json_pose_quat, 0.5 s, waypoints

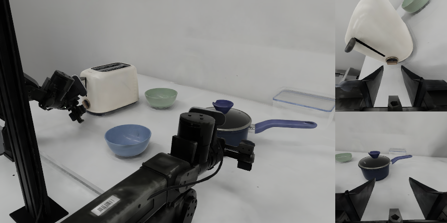R 241 -285 113, 98 9 -19, 10 -99 4, 88. L 250 319 57, 82 39 -43, -2 -72 -69, 47. Camera -300 -555 433, 71 59 -38, 64 -77 0
{"right": {"position": [0.241, -0.285, 0.113], "rotation": [0.016, -0.770, -0.050, -0.636], "gripper": 0.088}, "left": {"position": [0.250, 0.319, 0.057], "rotation": [0.326, -0.826, 0.180, -0.423], "gripper": 0.047}}

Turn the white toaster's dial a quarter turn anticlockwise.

{"left": {"position": [0.267, 0.326, 0.049], "rotation": [0.322, -0.824, 0.180, -0.430], "gripper": 0.046}}
